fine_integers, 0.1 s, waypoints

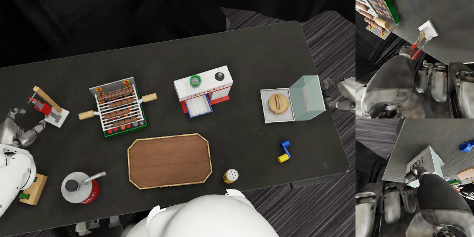R 522 -483 96, 26 17 -95, -97 4 -25, 25, tips -41 -85 199, -38 -118 200, -17 -80 100, 3 -81 93, 21 -87 83. L 511 467 125, 54 -35 -77, 55 84 0, 58, tips -41 70 201, -41 141 201, -12 80 100, 8 81 93, 26 87 83. Camera 179 44 1070, 30 -3 -95, -9 -100 0
52188,-48274,9649,-19821,20200,-817,2469,-4081,-8454,19871,-3834,-11766,19965,-1717,-8006,9988,305,-8128,9344,2135,-8686,8285,51106,46663,12500,7033,23575,-2524,5815,-4126,7023,20052,-4123,14102,20107,-1243,7955,10029,754,8117,9339,2555,8704,8253

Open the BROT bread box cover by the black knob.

52221,-48264,9643,-19757,20274,-795,2011,-4085,-8443,19878,-3827,-11746,19959,-1717,-8006,9988,302,-8132,9340,2134,-8687,8284,51095,46666,12567,7122,23505,-2572,5685,-4132,7009,20054,-4133,14126,20107,-1245,7960,10024,754,8117,9339,2553,8706,8251
